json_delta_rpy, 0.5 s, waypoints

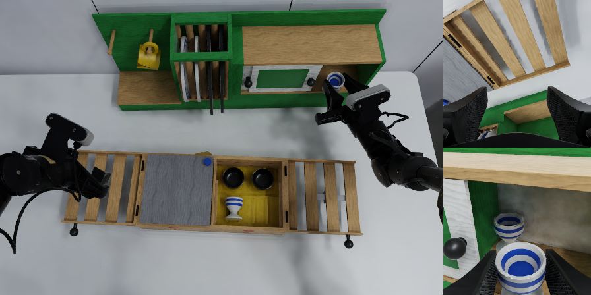R 521 -270 138, 94 29 -14, 30 -95 1, 38. L 340 247 161, 32 -19 -93, 51 86 0, 70. Camera 137 -3 799, 35 -1 -94, -5 -100 0

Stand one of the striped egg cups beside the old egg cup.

{"right": {"position": {"x": 37.7, "y": 10.0, "z": -9.7}, "rotation": {"roll": 1.9, "pitch": 1.1, "yaw": -0.8}, "grip": 0.27}, "left": {"position": {"x": -0.1, "y": -0.2, "z": -0.2}, "rotation": {"roll": -0.1, "pitch": 0.1, "yaw": 0.1}, "grip": 0.70}}
